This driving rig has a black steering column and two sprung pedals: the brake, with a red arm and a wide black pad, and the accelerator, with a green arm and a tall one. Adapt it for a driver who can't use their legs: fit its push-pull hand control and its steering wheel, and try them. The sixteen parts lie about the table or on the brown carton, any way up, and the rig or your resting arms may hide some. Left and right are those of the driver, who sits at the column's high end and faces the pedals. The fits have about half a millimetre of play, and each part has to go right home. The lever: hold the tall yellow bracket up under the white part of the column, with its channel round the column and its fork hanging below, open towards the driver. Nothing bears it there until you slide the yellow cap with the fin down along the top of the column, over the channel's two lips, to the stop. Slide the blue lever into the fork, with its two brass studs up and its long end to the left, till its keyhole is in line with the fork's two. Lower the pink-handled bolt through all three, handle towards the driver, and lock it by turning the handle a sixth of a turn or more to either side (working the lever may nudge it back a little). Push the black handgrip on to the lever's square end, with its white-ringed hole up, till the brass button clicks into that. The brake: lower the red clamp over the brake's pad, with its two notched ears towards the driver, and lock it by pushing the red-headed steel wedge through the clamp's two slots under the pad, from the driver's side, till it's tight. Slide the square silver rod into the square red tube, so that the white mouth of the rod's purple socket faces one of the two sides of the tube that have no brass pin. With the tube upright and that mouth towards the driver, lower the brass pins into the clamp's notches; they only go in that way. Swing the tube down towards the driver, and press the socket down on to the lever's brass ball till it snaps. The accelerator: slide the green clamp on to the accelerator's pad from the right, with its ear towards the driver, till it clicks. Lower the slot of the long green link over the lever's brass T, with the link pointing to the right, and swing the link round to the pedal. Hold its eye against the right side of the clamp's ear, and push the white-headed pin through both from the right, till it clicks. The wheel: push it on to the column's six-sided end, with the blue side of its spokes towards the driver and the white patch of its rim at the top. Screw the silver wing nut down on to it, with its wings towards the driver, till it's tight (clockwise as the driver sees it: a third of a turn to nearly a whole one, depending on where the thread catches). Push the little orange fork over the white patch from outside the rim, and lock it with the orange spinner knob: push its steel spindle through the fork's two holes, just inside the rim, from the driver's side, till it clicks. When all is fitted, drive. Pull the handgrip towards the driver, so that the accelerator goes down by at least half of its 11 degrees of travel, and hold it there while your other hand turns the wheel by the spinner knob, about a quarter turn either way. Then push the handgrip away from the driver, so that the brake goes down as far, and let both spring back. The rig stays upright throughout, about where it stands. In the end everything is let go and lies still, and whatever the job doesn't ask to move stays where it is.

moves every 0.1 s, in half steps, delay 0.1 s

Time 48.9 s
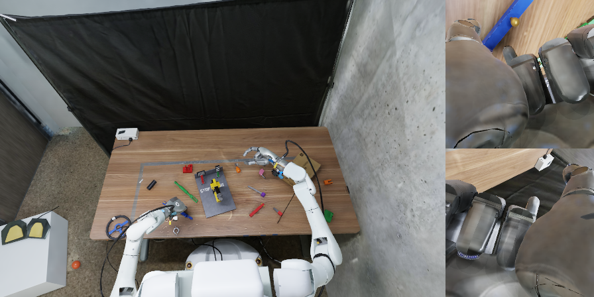C556 R522780422411544488501477403043e598778308 L433839372480598510549501587037e398787262

L506522523
L503522514
L503522506
L503518504
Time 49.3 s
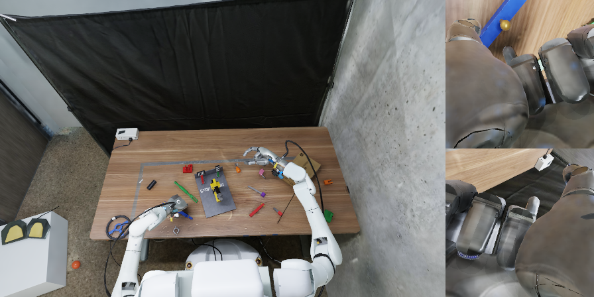C556 R522780422411544488501477403043e598778308 L433843376481598510548501587037e399788266

L504512501
L502512502
L502514502
L502516500
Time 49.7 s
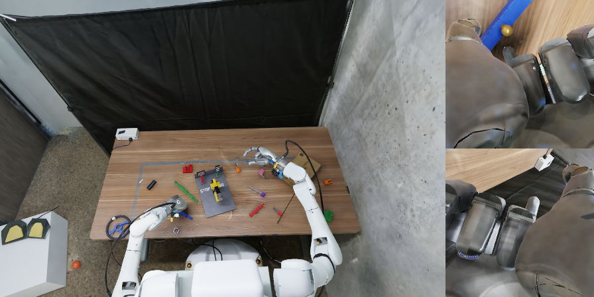C556 R522780422411544488501477403043e598778308 L433846377481598510549501587037e399789267

L504514499
L504508499
L506504499
L506500499
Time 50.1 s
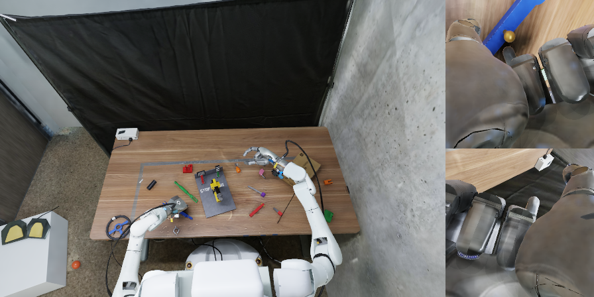C556 R522780422411544488501477403043e598778308 L433848377481598510548501587037e400789267

L504500499
L504500501
L504500501
L504500499
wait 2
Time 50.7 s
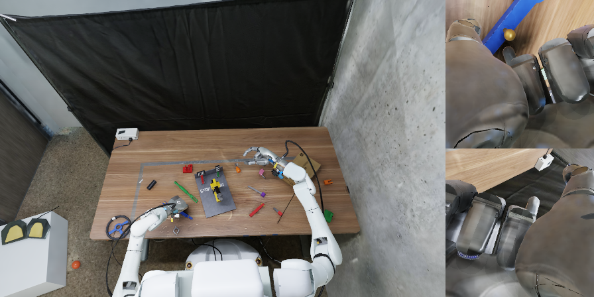C556 R522780422411544488501477403043e598778308 L433848377481598510549501587037e400789267

L502500500500500500465
L502500500500500500465
L500500500500500500490
L500500500500500500490
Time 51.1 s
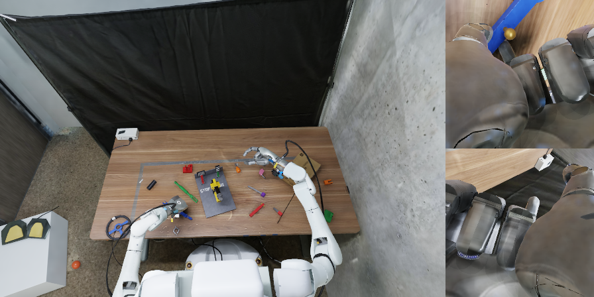C556 R522780422411544488501477403043e598778308 L433848377481598510549501587013e400789267

L500500500500500500490
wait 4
R486458499493496495481 L500470500
R471418497488492492481 L500440498
R457380498490486490492 L486418490513510502490
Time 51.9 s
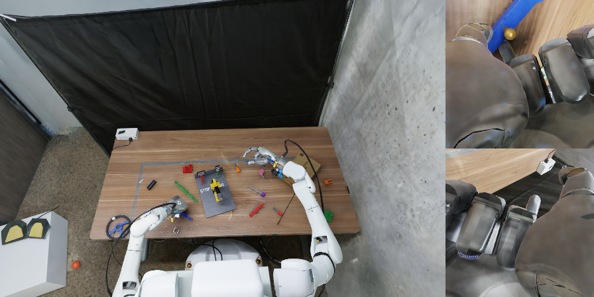C556 R520777422412545485502472404030e598776311 L434845376481598509549502587013e399788266

R455380498488486488500 L472414481523520506490
R445388498483484487500 L465428466526526507490
R436394497481482485500 L464438460526528507490
R430410497479482484500 L467442463524528510490
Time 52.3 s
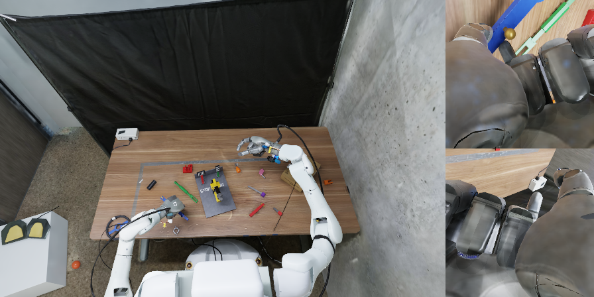C556 R511758420418549470509459409025e596762328 L431830372482595526562490578013e394784260

R428424497476482482500 L474442470524526510490
R428462497476480482500 L484438479525526512490
R429494499476480482500 L491436483525528512490e470456467
R457508500486488488500 L503432495525528514490e462448479
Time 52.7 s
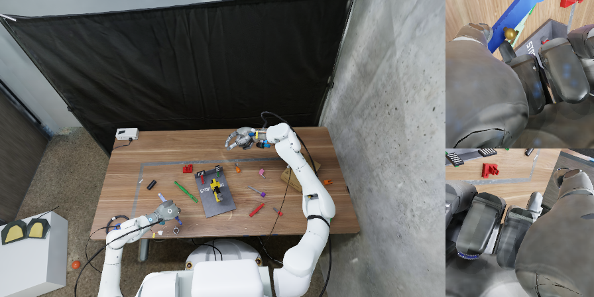C556 R497748419429551451515442420025e587744344 L428818367484587546577482561013e391779253

R486500501495496495500e494466511 L511436502523528516490
R503496504e512478500 L526436511523526516490
R507498505 L534436520523524516490e469462518
R505498503 L528450519516518511490e468460516
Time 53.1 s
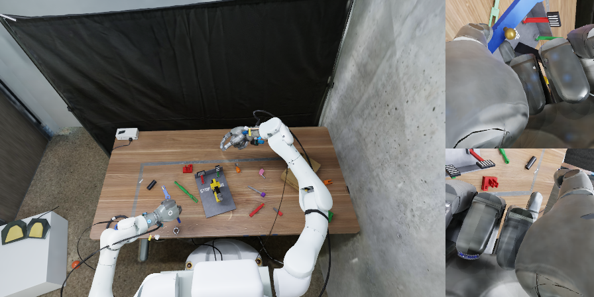C556 R493749419433551446515438423025e584737348 L432806367486577562588482543013e385772252

R502498502 L526454518514518512490
L530448519517520515490
L528450521517516513490
L533450522515516514490
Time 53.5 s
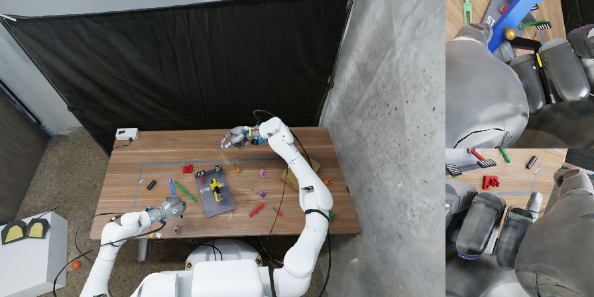C556 R493748419433551446515438423025e584737348 L438797371488569571595486529013e380765257

Re510488498 L537446526515518516490e472454546
Re510486498 L537444526515518516490e474452545
L538452530513514516490
L545454536513512514490
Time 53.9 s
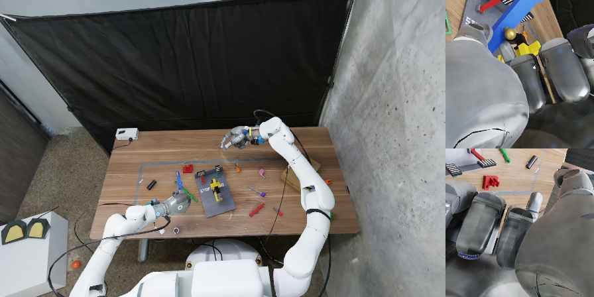C556 R493748419433551446515438423025e585735348 L444788375490561578598493518013e376758265

L552450539515514514490
L533466526510510510490
L534468528508508511490
L543464535508508511490e495456572
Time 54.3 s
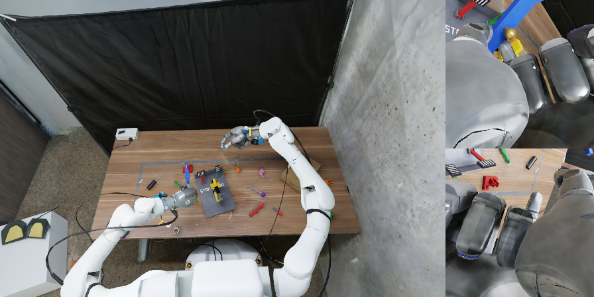C556 R493748419433551446515438423025e585735348 L453781381492555583599500510013e372748276

L547456544511510514490e500466589
L534464532510508508490
L539460536510508508490
L546462540508506511490e526522599
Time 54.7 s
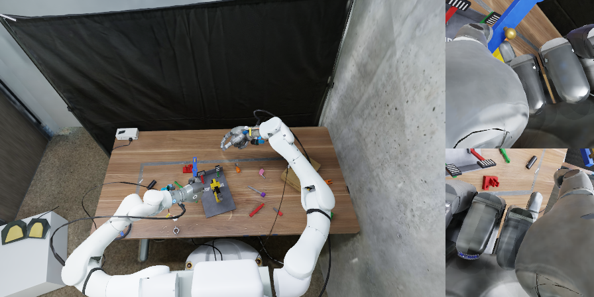C556 R493748419433551446515438423025e585735348 L460776387492551586600506505013e373743289

L557454546510508510490e537524615
Re508490499 L545458534509508504490
Re508490499 L543464533507506507490
L544466541508504509490
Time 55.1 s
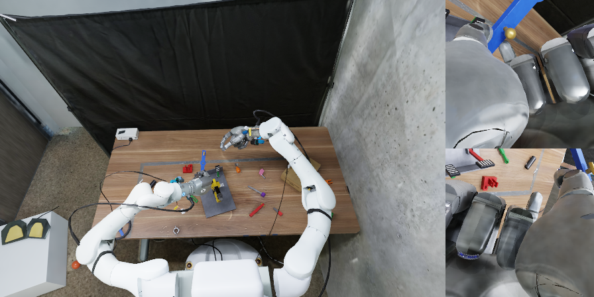C556 R493748419433551446515438423025e585734348 L469770393493547588599512502013e378746306

L555462543508506509490
L540468531505504505490e522468555
L533474526505504505490e516460542
L525476526505504505490
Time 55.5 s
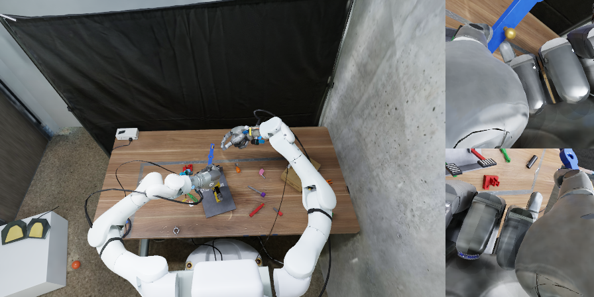C556 R493748419433551446515438423025e586734348 L477766400493544590598517499013e384744319

L525478526503502506490
L520482521503502504490
L519484517503502504490e508470521
L513488514e503466514
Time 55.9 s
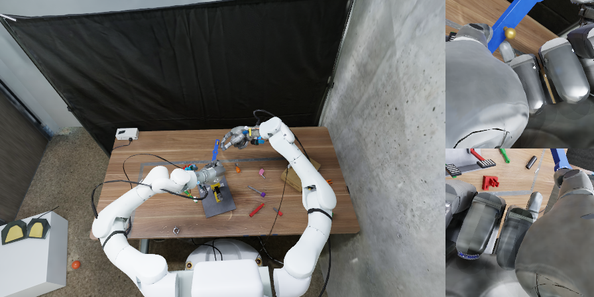C556 R493748419433551446515438423025e586734348 L482763403493542591598521498013e388740325

L508488513503500504490
L506490513
L510490512
L510490512502502502490e504478509
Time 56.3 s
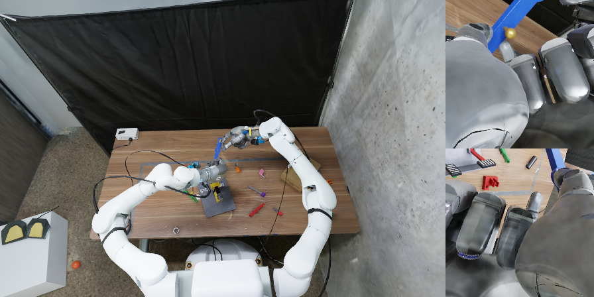C556 R493748419433551446515438423025e586734347 L484761405493541591597522497013e389736327

L506492509e499474504
L499492506
L497494505
L499496504
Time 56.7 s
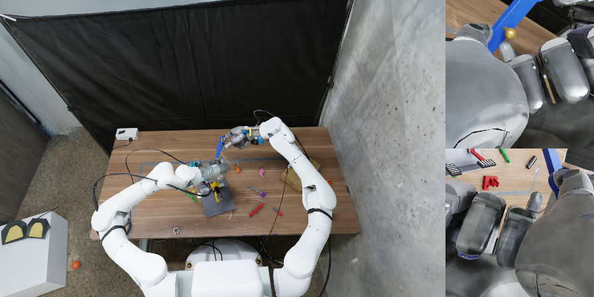C556 R493748419433551446515438423025e586734347 L485761406494540591597523496013e389733328

L498496502
L498496502
L498496502
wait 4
R490508490
R480516481502502500500
R477520476
R482516479
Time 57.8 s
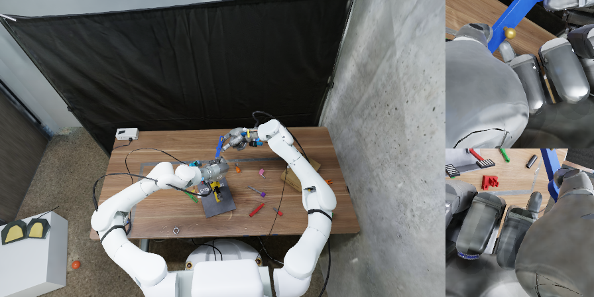C556 R491750417432552447514439422025e586735347 L485760407494540592597523497013e389733328

R485514484
R488510488
R488510488
R486508488
